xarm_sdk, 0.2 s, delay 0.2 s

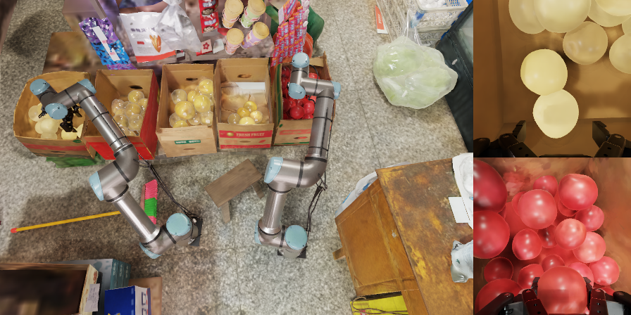R 707 -261 207, 12 -18 -98, -14 -98 16, 56. L 420 875 175, -1 -10 -99, 100 5 -1, 87. Camera -326 -33 1596, 41 5 -91, 11 -99 0
right.set_servo_cartesian([706.6, -261.4, 207.0, 170.4, -8.0, -6.9])
right.set_gripper_position(544)
left.set_servo_cartesian([420.4, 875.2, 174.6, -179.2, 5.7, 93.1])
left.set_gripper_position(844)

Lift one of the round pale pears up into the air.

right.set_servo_cartesian([704.3, -258.5, 219.9, 170.6, -7.8, -7.0])
right.set_gripper_position(535)
left.set_servo_cartesian([420.4, 875.2, 174.6, -179.1, 5.6, 93.0])
